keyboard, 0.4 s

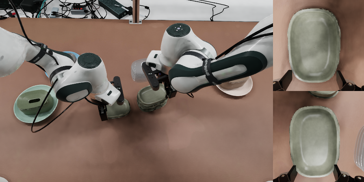R 134 732 440, 1 100 0, -37 0 93, 75. L -143 792 366, 0 100 -1, 21 -1 -98, 88. Camera 802, 1 86 51, 100 -1 0

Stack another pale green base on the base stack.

R> r1 x10 L> r1
